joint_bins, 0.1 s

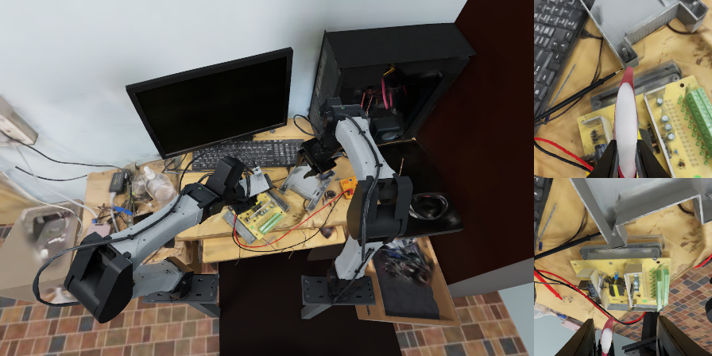R joints 6 100 89 -78 -24 59, 314 -126 172, -2 40 -91, -79 -56 -23, 38. L joints -35 68 42 -22 9 30, 254 21 134, 45 -50 -74, -87 -44 -23, 13. Camera -145 -8 893, 51 -1 -86, 1 -100 2

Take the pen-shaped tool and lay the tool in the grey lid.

134 126 124 135 128 136 100 127 128 128 129 127 128 0
